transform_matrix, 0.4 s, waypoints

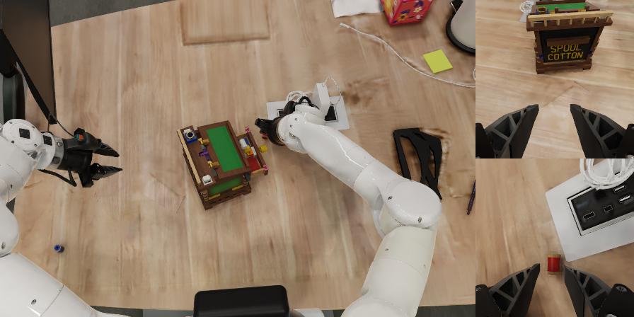R 587 -118 42, 44 25 -86, -26 -88 -39, 28. L 458 289 191, 13 -63 -77, -98 -21 0, 37. Camera 16 -1 1169, 40 -2 -91, -7 -100 -1
right matrix: 0.860 -0.264 0.437 0.587 -0.399 -0.882 0.252 -0.118 0.319 -0.391 -0.864 0.042; gripper: 0.028
left matrix: 0.162 -0.978 0.130 0.458 -0.749 -0.207 -0.629 0.289 0.642 0.005 -0.767 0.191; gripper: 0.037

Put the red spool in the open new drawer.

right matrix: 0.865 -0.257 0.432 0.596 -0.391 -0.884 0.257 -0.113 0.315 -0.391 -0.865 0.019; gripper: 0.000
left matrix: 0.162 -0.978 0.130 0.458 -0.749 -0.208 -0.629 0.290 0.642 0.004 -0.766 0.190; gripper: 0.038
